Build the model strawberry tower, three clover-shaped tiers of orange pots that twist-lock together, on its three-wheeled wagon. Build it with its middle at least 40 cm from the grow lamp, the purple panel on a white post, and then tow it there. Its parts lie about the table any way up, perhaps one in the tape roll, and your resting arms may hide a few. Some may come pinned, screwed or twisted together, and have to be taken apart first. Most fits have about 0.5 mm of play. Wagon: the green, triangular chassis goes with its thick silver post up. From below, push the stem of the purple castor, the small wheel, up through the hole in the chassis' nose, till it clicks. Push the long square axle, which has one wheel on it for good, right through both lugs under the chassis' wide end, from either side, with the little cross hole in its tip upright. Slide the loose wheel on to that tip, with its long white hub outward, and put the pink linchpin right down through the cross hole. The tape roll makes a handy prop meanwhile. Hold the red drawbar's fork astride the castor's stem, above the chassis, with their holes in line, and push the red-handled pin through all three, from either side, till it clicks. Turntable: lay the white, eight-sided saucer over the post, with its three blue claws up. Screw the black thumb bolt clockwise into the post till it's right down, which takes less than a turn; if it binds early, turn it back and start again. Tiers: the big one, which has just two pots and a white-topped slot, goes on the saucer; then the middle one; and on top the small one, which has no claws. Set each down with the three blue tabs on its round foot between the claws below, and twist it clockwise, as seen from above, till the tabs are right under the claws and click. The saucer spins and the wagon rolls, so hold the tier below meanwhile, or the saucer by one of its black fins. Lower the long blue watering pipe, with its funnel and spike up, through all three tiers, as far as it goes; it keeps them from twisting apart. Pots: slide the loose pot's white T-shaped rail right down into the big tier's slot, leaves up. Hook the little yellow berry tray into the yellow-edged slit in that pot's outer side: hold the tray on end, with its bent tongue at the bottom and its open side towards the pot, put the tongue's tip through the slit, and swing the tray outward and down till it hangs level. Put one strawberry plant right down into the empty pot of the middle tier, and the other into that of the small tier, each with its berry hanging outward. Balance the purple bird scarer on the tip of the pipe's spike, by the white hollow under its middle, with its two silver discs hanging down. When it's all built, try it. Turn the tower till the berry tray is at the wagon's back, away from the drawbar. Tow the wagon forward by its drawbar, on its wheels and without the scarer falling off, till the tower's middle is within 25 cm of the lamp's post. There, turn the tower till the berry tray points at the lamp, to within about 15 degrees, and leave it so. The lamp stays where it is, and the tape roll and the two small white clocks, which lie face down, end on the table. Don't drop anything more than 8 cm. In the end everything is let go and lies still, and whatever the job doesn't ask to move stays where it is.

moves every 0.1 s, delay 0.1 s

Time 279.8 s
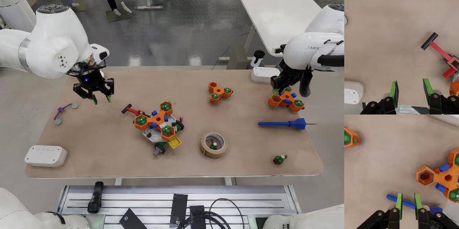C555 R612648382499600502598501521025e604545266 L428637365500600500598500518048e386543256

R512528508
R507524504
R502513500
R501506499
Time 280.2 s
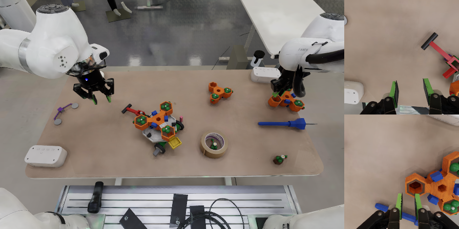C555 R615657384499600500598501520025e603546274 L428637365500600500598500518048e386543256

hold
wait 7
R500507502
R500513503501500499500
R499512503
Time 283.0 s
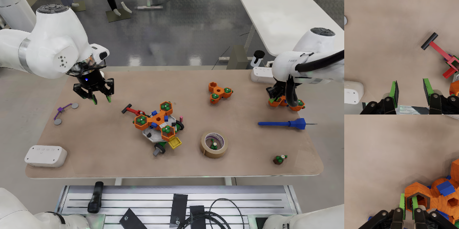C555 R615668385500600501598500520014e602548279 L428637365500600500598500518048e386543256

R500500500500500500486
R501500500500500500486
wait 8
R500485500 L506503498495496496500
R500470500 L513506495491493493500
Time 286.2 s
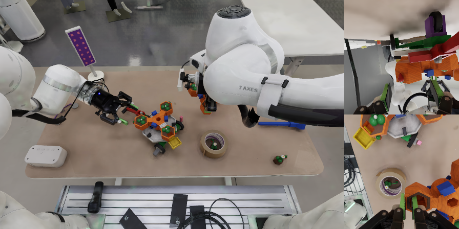C555 R524631348499600501505499600014e598544255 L459647353587527458544500590072e402551292

R449487479499482500490
R450487480499483500490
R450490480500485500490
R451492479500486500490
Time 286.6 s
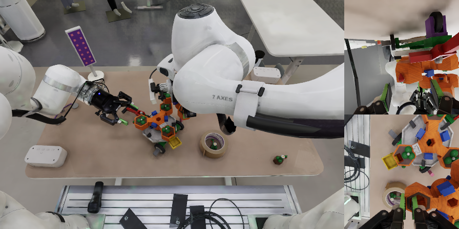C555 R503627339499600501479499598013e593544259 L459648353587527458544500590072e402551292

R461502484500489500490
R468509489500492499490
R483516495501496499490
R491517498501498500490
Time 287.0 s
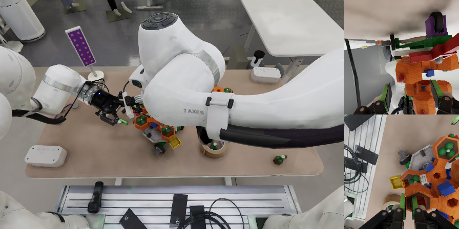C555 R489630333500600500467500594013e587545263 L459648353587527458544500590072e402551292

R499509501
R499503500
R499498500
hold
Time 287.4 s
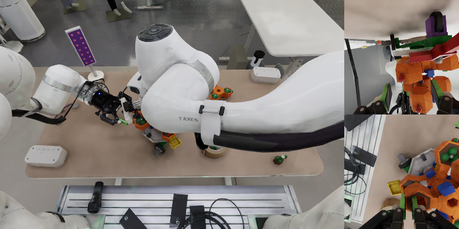C555 R489633334499600501467499594013e586546264 L459648353587527458544500590072e403551292

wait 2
L506502497
L512504494
L511504496
L510503497
L508502498500500499500
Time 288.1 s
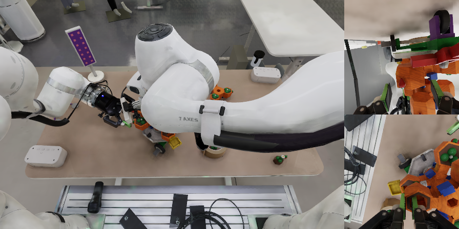C555 R489633334499600501467499594013e586546264 L462649351586527457544500590072e403550292

L510503496
L509504498
L505503500
L505502500
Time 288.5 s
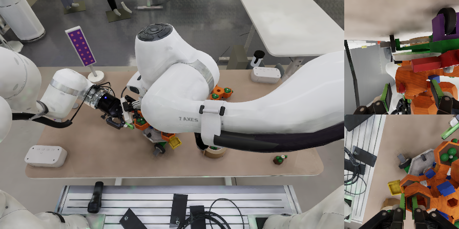C555 R489633334499600501467499594013e586546264 L465649349586526457545500589072e404550291

L507502499
L508503498
L507503498
L503501500
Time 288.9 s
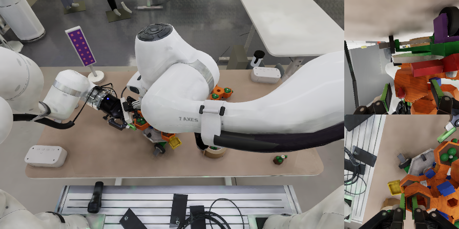C555 R489633334499600501467499594013e586546264 L467650348586526457545500589072e404550291

L502501501
hold
hold
hold
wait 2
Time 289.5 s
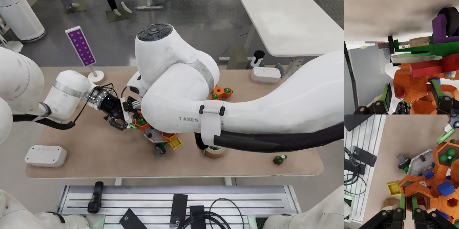C555 R489633334499600501467499594013e586546264 L468650348586526457545500590072e404550291

hold
L500500500500500500460
L500500500500500500460
L500500500500500500460
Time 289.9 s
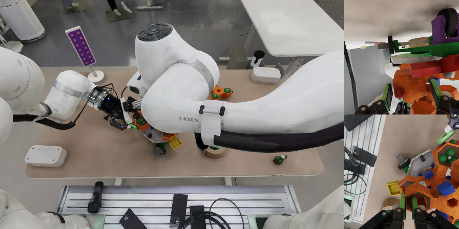C555 R489633334499600501467499594013e586546264 L468650348587526457544500590060e404550291

L500500500500500500460
L500500500500500500460
L500500500500500500460
L500500500500500500460
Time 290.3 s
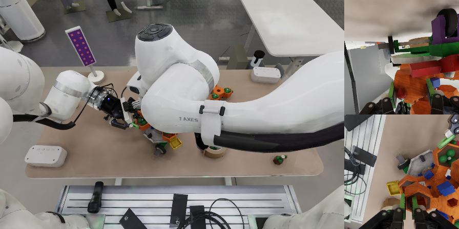C555 R489633334499600501467499594013e586546264 L468650348587526457545500590053e404550291

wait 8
R500502499500501501490
R501504498499502502490
R501507497
R500507498499502501490
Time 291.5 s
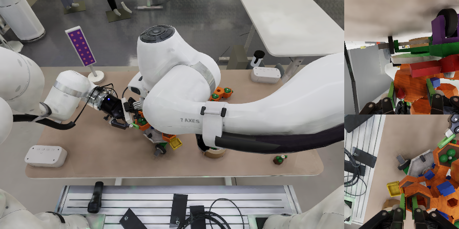C555 R490634333498600500469499595013e586545264 L468650348587526457545500590053e404550291

R499504499
R498501500
hold
hold
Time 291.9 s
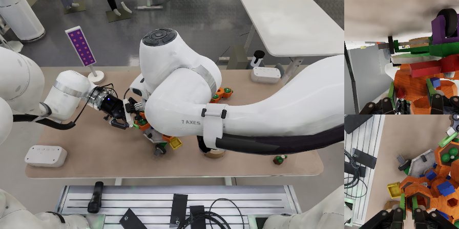C555 R490635333498600500470499595013e587545263 L468650348587526457545500590053e404550291

hold
hold
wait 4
R499503500500502500490
R497505499500504500490
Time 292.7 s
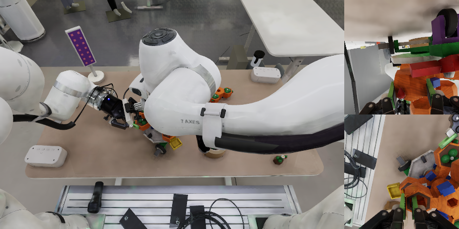C555 R489635333498600500471499596013e586546264 L468650348587526457545500590053e404550291

R496506499500506500490
R496506499501507500490
R498504499501505500490
R498504499501504499490
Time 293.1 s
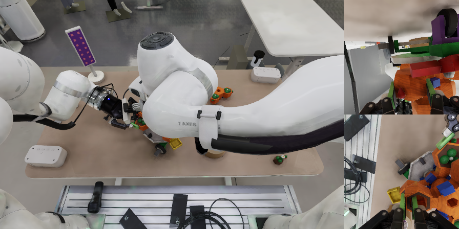C555 R488638332497600500479499598013e585546265 L468650348587526457545500590053e404550291

R497504499500505499490
R498503500500503499490
hold
hold
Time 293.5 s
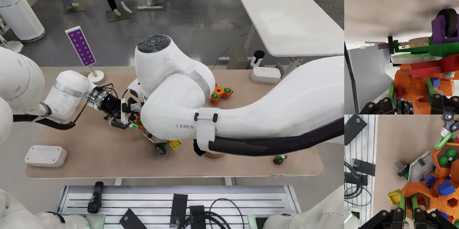C555 R487638332498600500483499599013e585546265 L468650348587526457544500590053e404550291

hold
R500501500500502500490
R499501499500503500490
R497501499500505500490
R497501499500505500490
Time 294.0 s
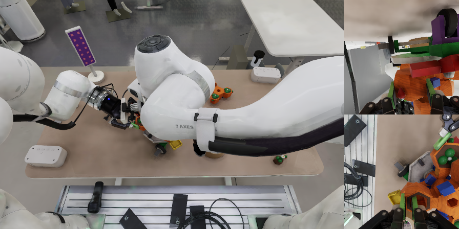C555 R486638332498600500487499599013e584546265 L468650348586526457545500590053e404550291

R496501499500507500490
R495501499500508500490
R494501499500509500490
R493501499500510499490
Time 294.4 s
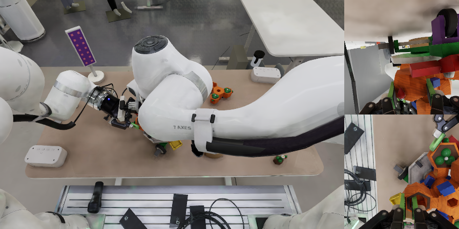C555 R485638332497600501497499600013e583546266 L468650348587526457545500590053e404550291

R493501499500511499490
R492501499500512500490
R492501499500512500490
R492501500500512500490
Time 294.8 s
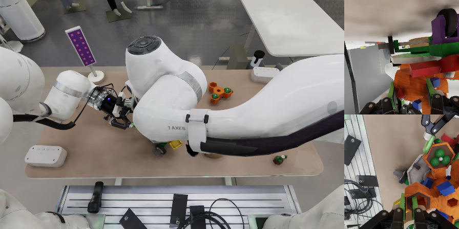C555 R482638332498600501514499599013e582547267 L468650348587526457545500590053e404550291

R492501500500512500490
R493500500499511500490
R493501500500511500490
R494501500500510499490
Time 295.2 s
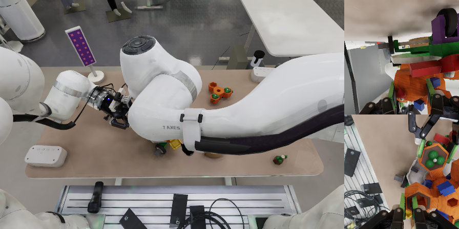C555 R479638333498600501530499595013e580548269 L468650348587526457545500590053e404550291

R495501500500509499490
R495500500499509500490
R496501500499507500490
R496501500500507500490
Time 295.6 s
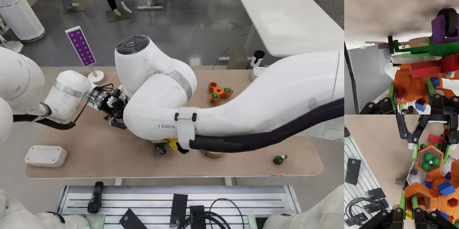C555 R477638333498600502540499591014e578548270 L468650348587526457545500590053e404550291

R496501500500506500490
R497501500500506499490
R497501500499505500490
R498501500500504500490
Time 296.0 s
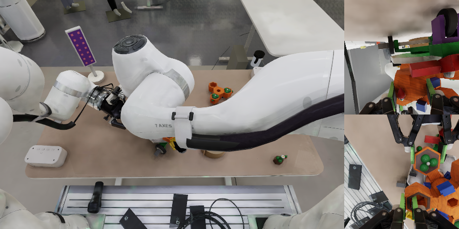C555 R475638334499600502548499588014e577549271 L468650348587526457545500590053e404550291

R498501499500504500490
R498501499500504500490
R498501500500503500490
hold
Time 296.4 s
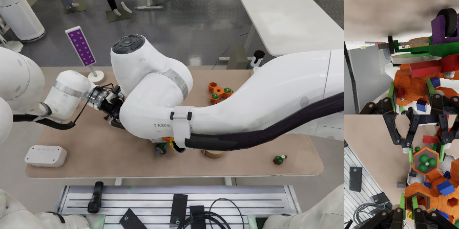C555 R475638334499600502550499587014e577549272 L468650348586526457545500590053e404550291

hold
hold
hold
hold
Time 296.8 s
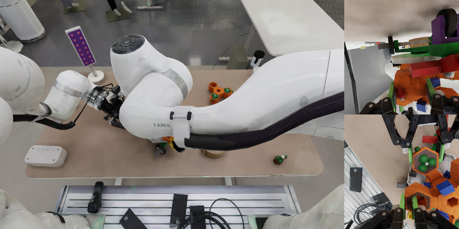C555 R475638334499600502551499586014e577549272 L468650348586526457545500590053e404550291

hold
R499500499499500500514 L500500500500500500516
R499500499499500500511 L500500500500500500516
R499500499500500500511 L500500500500500500516
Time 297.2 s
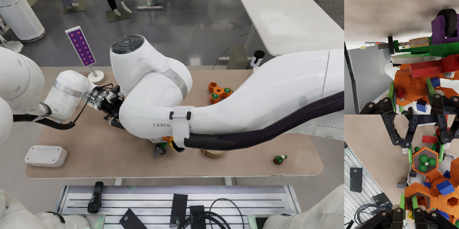C555 R474639333499600501552500586022e576549272 L468650348587526457544500590058e404550291

R502500501 L500500500500500499511
R502498501
R502498500
hold
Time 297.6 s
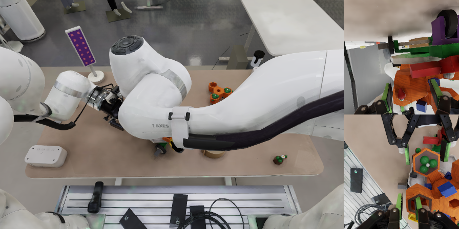C555 R474639334499600502551499586025e576549272 L468651348587526457544500590069e404550291

hold
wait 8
R500484499
R500469499
R510457509499497500500
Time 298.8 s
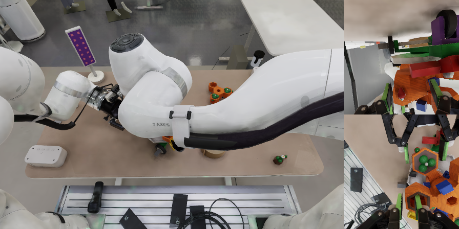C555 R475633334499600503551498586025e577549271 L468650348587525457544500590069e404551291

R519461520498494500500
R531479536498491500500
R535493541499489500500
R537502543499488501500
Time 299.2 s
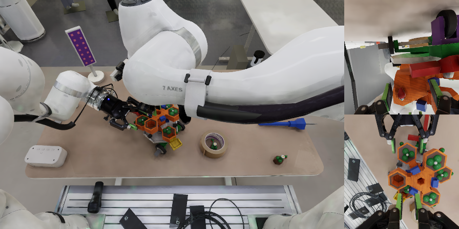C555 R487622346500600501540499592025e581548271 L468650348587525457544500590069e404551291

R536501543499487501500
R536499542499486501500
R535500541499485500500
R534501543499485501500
